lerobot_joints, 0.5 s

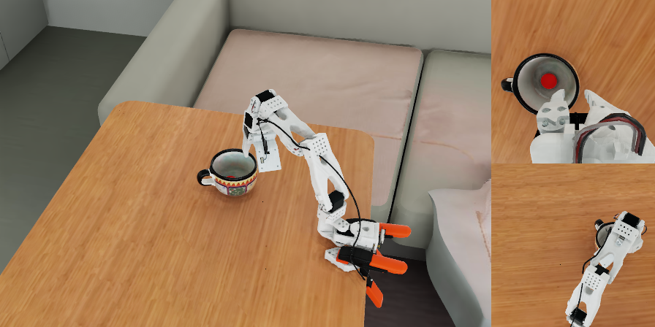R joints 38 33 -49 99 68, 213 -158 89, 9 -8 -99, -89 -46 -5, 26. Camera 36 740 868, 16 -73 -66, -98 -21 0
{"j1.pos": 38.1, "j2.pos": 33.1, "j3.pos": -49.3, "j4.pos": 99.2, "j5.pos": 67.9, "grip.pos": 23}

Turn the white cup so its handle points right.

{"j1.pos": 37.6, "j2.pos": 37.9, "j3.pos": -52.4, "j4.pos": 99.6, "j5.pos": 68.3, "grip.pos": 24}
